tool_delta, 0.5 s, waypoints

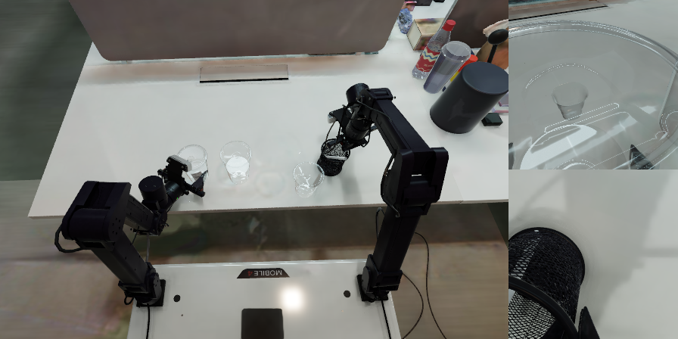R 274 784 513, -3 100 7, 93 0 37, 5. L -209 809 462, 47 27 84, 87 0 -49, 75. Camera 866, -2 87 49, 100 2 0

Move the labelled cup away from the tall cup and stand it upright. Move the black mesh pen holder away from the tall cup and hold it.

R502500480500500500495 L511499496502499499477
